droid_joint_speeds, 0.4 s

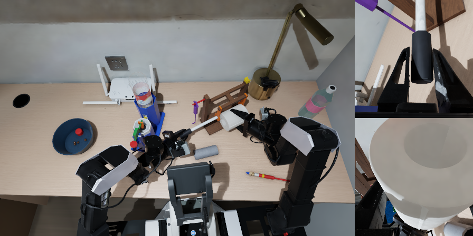R joints 1 112 -16 -85 38 81, 375 -217 87, 73 64 -24, -23 -9 -97, 69. L joints -44 118 -35 -71 -3 58, 330 -14 87, 61 -73 -30, -66 -26 -71, 20. Camera 1 15 851, 47 -1 -88, -12 -99 -5

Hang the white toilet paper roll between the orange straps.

[0.05, 0.09, -0.16, 0.06, -0.06, 0.01, 0.42, 0.00, 0.00, 0.00, 0.00, 0.00, 0.00, 1.00]
